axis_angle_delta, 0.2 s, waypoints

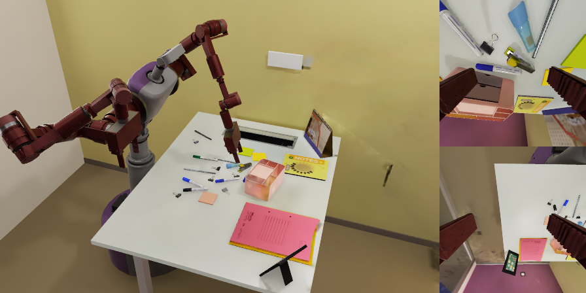R 182 -473 417, 0 1 -100, -1 100 1, 92. L 441 105 100, 31 4 -95, -17 99 -2, 92. Camera 918 -1470 1279, -29 77 -56, 94 35 0

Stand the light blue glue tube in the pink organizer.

right position: 0.0 0.0 0.0; rotation: 0.10 -0.99 -0.10 0.1
left position: -2.8 0.0 -1.7; rotation: -0.15 0.32 0.94 14.3
